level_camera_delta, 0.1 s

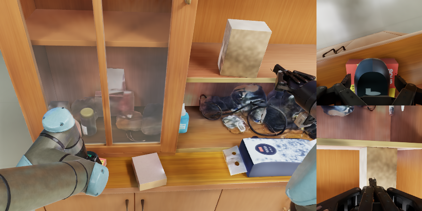R 374 363 661, -31 0 95, -95 0 -31, 0. L -227 765 588, 4 97 24, -98 0 20, 87. Camera 816, 4 62 79, 100 -6 0

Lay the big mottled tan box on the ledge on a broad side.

R500500500500500500500 L506463498503500499501
